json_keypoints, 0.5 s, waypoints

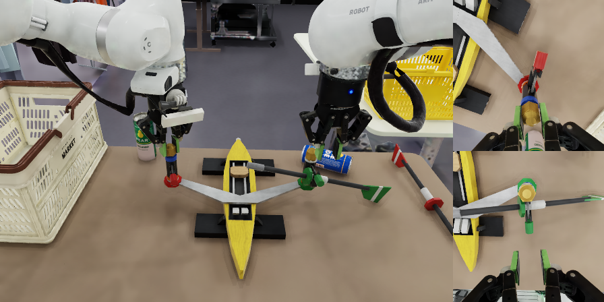R 490 -208 195, -1 0 -100, 10 -100 0, 33. L 570 129 143, 0 0 -100, -57 82 0, 25. Camera -93 -8 585, 83 1 -56, 2 -100 2
{"right": {"points": [490.3, -208.5, 314.9, 487.1, -182.3, 194.9, 492.3, -234.6, 194.9]}, "left": {"points": [569.9, 128.5, 262.7, 557.5, 147.3, 142.7, 582.9, 110.4, 142.6]}}

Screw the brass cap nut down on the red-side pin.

{"right": {"points": [489.7, -209.1, 314.9, 486.5, -183.2, 194.9, 491.7, -235.1, 194.9]}, "left": {"points": [569.0, 128.3, 262.7, 552.2, 151.2, 142.6, 588.1, 106.5, 142.8]}}
